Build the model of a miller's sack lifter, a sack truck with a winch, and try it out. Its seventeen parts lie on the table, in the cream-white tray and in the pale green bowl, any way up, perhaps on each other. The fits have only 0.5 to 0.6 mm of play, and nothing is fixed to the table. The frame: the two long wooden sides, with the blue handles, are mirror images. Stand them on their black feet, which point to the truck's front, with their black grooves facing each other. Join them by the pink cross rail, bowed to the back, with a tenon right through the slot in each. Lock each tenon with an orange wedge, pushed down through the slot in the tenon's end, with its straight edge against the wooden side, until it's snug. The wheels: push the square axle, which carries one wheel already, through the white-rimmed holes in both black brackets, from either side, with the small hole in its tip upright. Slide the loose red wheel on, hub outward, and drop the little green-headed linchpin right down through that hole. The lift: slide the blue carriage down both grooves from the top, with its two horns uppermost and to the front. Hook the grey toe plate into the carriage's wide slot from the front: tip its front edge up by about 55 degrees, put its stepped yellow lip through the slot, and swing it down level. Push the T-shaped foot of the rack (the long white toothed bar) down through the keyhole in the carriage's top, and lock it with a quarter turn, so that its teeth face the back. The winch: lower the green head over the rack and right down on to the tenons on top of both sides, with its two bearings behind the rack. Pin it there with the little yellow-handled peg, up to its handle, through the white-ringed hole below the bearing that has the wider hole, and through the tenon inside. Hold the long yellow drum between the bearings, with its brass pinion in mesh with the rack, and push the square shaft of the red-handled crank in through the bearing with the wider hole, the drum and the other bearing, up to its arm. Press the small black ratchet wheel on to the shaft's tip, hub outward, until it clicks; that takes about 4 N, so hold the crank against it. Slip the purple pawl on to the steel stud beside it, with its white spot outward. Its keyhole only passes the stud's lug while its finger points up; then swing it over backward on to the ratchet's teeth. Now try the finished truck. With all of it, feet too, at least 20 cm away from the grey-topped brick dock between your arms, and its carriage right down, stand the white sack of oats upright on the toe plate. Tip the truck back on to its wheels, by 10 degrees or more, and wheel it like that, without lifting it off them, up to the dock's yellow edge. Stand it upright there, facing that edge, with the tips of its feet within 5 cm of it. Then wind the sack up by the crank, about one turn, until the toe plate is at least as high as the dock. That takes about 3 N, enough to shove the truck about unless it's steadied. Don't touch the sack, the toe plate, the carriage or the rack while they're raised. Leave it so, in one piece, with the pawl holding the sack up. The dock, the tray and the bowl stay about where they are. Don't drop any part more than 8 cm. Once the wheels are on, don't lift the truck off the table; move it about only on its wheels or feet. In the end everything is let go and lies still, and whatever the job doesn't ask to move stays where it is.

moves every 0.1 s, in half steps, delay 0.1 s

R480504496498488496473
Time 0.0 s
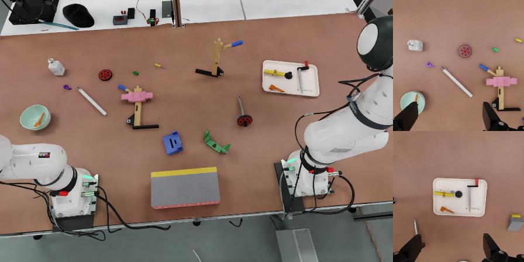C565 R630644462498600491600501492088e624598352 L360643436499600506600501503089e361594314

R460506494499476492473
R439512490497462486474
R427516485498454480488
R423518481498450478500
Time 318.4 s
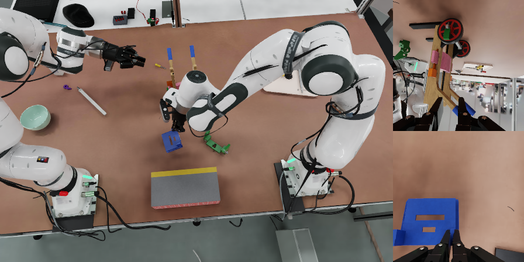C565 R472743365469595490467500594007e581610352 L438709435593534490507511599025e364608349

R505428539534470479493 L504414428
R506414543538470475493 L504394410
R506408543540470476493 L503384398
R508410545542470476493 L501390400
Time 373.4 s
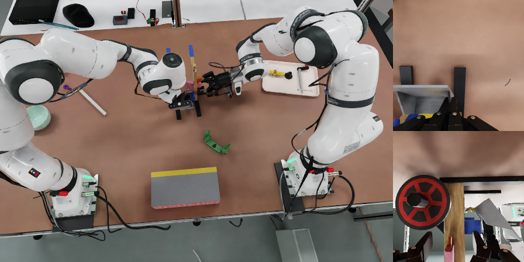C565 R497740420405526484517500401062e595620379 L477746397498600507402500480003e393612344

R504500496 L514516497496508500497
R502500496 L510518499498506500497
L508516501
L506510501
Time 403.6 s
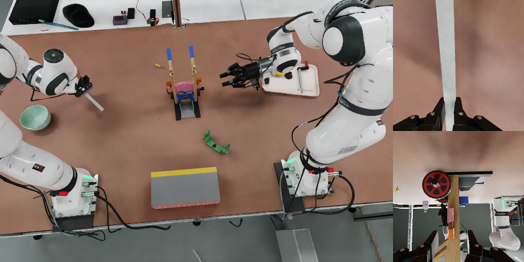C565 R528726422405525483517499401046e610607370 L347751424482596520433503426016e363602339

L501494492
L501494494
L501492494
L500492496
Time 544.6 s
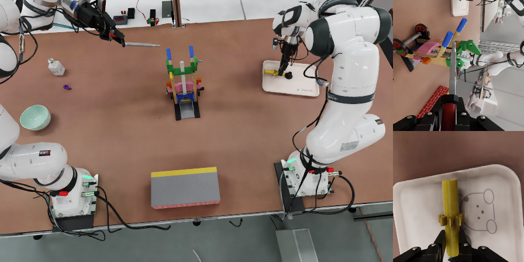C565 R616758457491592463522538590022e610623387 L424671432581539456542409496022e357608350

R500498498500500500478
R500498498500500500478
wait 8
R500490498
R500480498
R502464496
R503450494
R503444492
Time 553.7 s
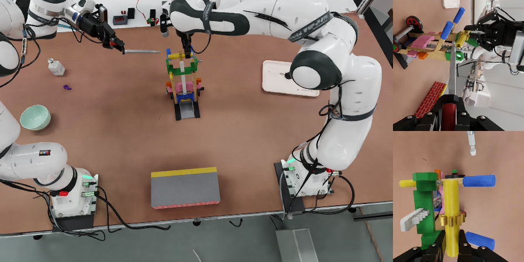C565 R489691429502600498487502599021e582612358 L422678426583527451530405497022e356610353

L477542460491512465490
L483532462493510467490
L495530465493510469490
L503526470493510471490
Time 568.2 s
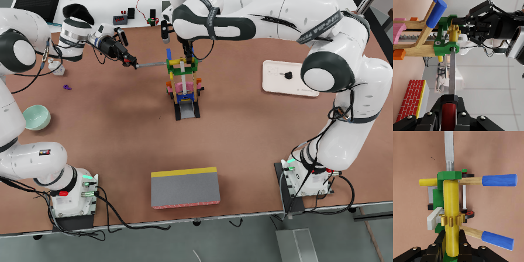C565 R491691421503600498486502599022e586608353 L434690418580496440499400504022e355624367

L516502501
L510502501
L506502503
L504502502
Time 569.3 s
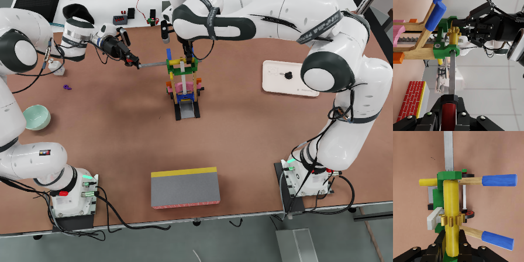C565 R491691421503600498486502599022e586608353 L437690418580496440499400504022e356625367

L502500500
L504500500
L504500500
L506500499
L506500499
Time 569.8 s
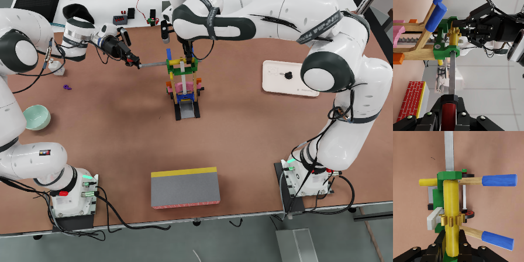C565 R491691421503600498486502599022e586608353 L437690418580496440498400504022e356625368

L508500499
L508500499
L508500501
L508500501
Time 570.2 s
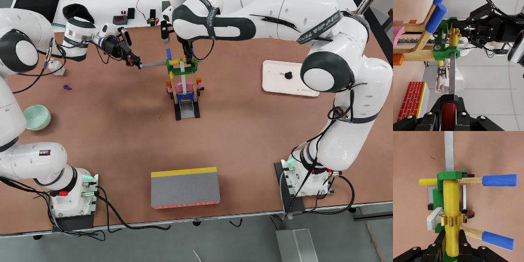C565 R491691421503600498486502599022e586608353 L438690419580496440499400504022e356625368

L506500501
hold
hold
hold
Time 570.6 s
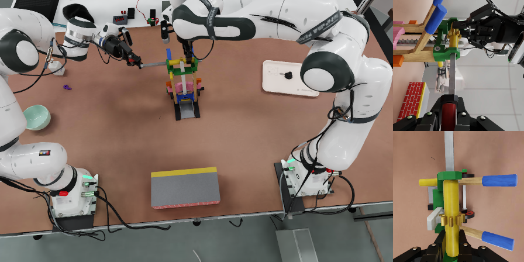C565 R491691421503600498486502599022e586608353 L439690419580496440498400504022e356625368

hold
L506500499
L512500499
L514500501
L516500501
L510500501
L506500501
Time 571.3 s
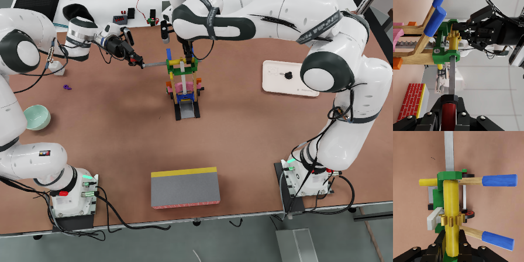C565 R491691421503600498486502599021e586608353 L441690419580496440499400504022e357625368

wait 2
L508500501
L512500501
L518500502
L522500502
L526500504
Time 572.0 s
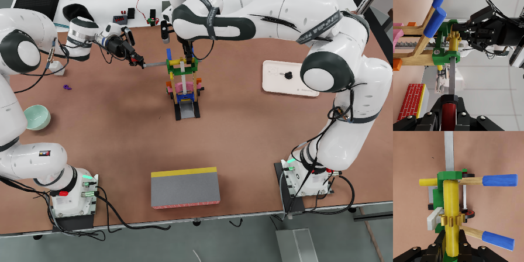C565 R491691421503600498486502599021e586608353 L441690419580496440499400504022e357626368

L528500504
L532500503
L536500503
L540500504
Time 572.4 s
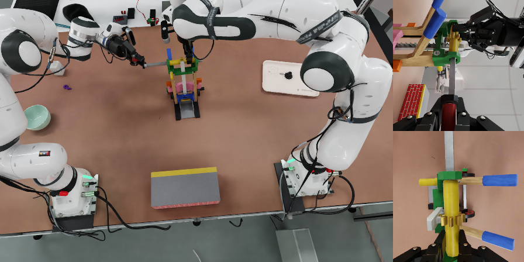C565 R491691421503600498486502599021e586608353 L442690419580496440498400504022e358626369

L542500504
L538500503
L528500502
L516500501
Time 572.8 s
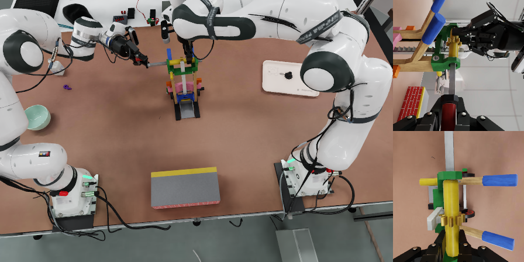C565 R491691421503600498486502599021e586608353 L447690420580496440498400504022e359627369

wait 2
L496500500
L496500500
L496500500
L496500500
L496500500500500498514
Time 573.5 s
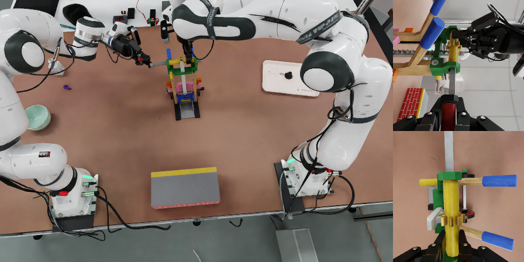C565 R490691421503600498486502599021e586608353 L448690420580496440499400504022e360627369

L496500500500500498509
L496500500500500498509
hold
hold
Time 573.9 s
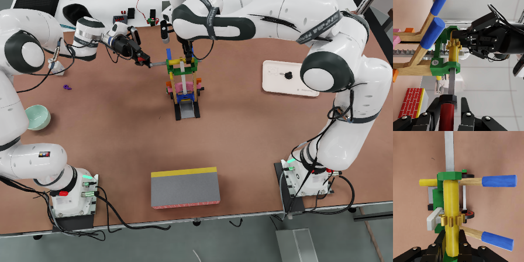C565 R490691422502600498486502599021e586608353 L448690420580496440499400504031e360627369

hold
hold
hold
hold
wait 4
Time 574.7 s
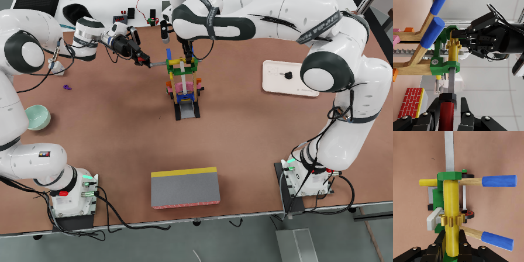C565 R490691422502600498486502599021e586608353 L448690420580496440498400504031e360627369

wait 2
L494500503
L487500509
L474502518
L466502525
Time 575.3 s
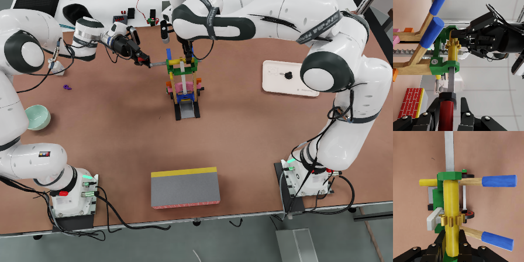C565 R490691422502600498486502599021e586608353 L447690420580495440497400504031e359627370

L451502528
L439504527502500504500
L421498513501498506500
L404492497501496506500
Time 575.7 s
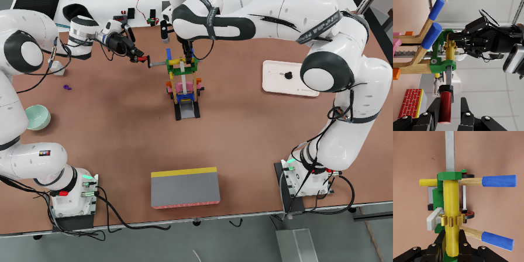C565 R490691422502600498486502599021e586608353 L441689425581493442495400504031e356629370

L386484476503492508500
L371476456505490510500
L367470436505488512469
L366466422505486514469
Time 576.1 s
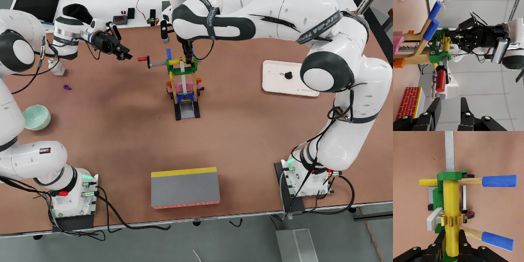C565 R490691421502600498486502599021e586608353 L424686426584491447493400505030e350626368

L371466414505486514471
L376468409505484514489
L384470403505484514500
L389472398505484514500
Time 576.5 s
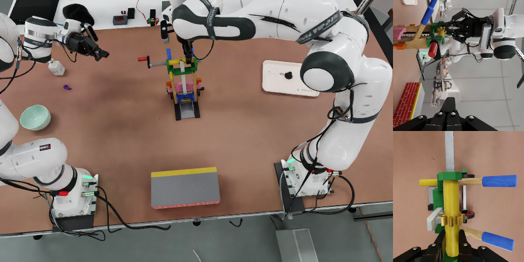C565 R490691421502600498486502599021e586608353 L404680419589493454494400503000e344616357

L417478390503484512500
L444484387503484512500
L516504407503486512500
L579522427503486512500
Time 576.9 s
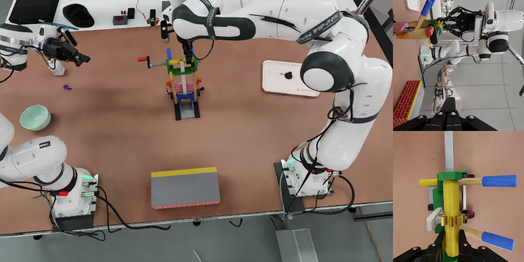C565 R490691421502600498486502599021e586608353 L390675409593495462495400502000e343608346

L624538457503486512500
L648542483503486510500
L651544497503488510500
L644542507503492508500
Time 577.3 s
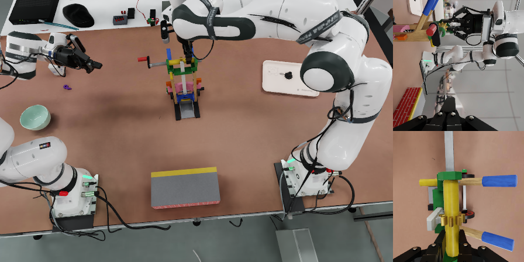C565 R490691421502600498486502599021e586608353 L406680405595497468497400501000e348603340

L635540516501494508500
L631540522501496506500
L624542527499498506500
L620544533
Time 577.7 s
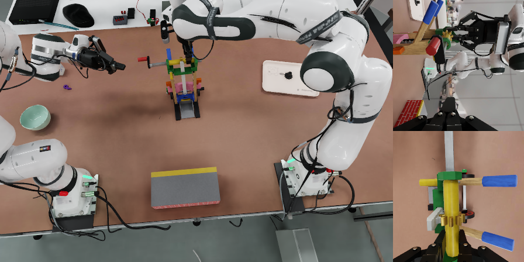C565 R490691421502600498486502599021e586608353 L427684407595499470499400500000e354604342

L602536531
L586526530
L552516523
L527510516
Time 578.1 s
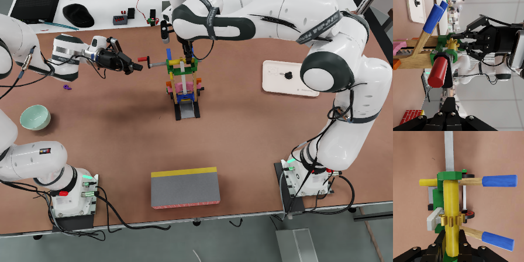C565 R490691421502600498486502599021e586608353 L443689410595499470499400500000e357606347

L511506513
L505506510499496506500
L505504507
L506502503
